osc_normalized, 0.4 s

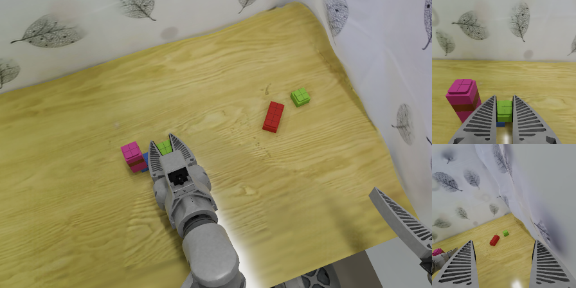R 291 -253 220, 92 1 -39, -13 -94 -32, 119. L 554 91 45, 86 8 -51, 10 -100 1, 32. Camera 234 78 831, 34 -11 -93, -30 -95 0

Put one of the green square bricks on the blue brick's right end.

[0.000, 0.000, 0.000, 0.000, 0.000, 0.000, -0.98, -0.007, -0.001, -0.018, 0.000, 0.000, 0.000, 1.00]
